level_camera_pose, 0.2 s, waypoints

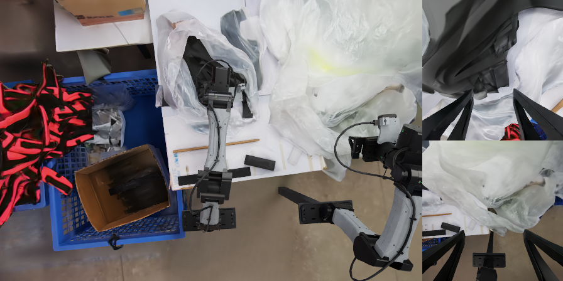R 481 957 45, -6 90 42, 100 3 7, 98. L 12 1148 214, -12 96 26, 18 28 -94, 65. Camera 2019, 1 100 4, 100 -1 0
R620739261494590542600503507098 L503787303488596526518528406065

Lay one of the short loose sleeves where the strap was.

L505790305490596525516526405065
